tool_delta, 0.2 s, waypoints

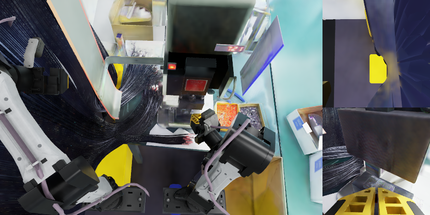R 118 772 306, -53 18 83, 85 2 53, 2. L -314 513 308, 2 88 47, 100 0 -5, 94. Camera 898, 0 91 41, 100 0 0

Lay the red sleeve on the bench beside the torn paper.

R500499499501501499498 L500500500500500500500
